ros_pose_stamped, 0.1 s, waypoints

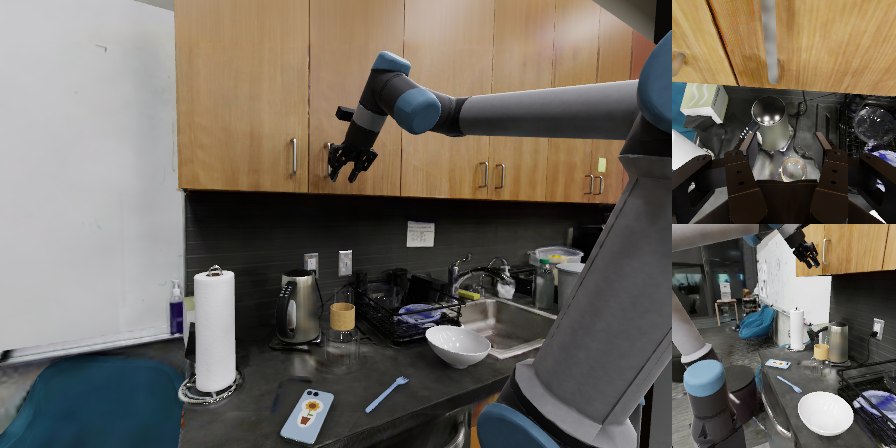R 506 -31 545, 63 -23 -74, -34 -94 0, 49. Camera 37 555 455, 64 -76 -6, -76 -64 1
pose: {position: {x: 0.5060, y: -0.0313, z: 0.5448}, orientation: {x: 0.920, y: -0.158, z: 0.354, w: 0.063}}
gripper: {position: 0.0494}

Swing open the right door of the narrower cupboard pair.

pose: {position: {x: 0.5141, y: -0.0283, z: 0.6394}, orientation: {x: 0.920, y: -0.159, z: 0.352, w: 0.062}}
gripper: {position: 0.0459}
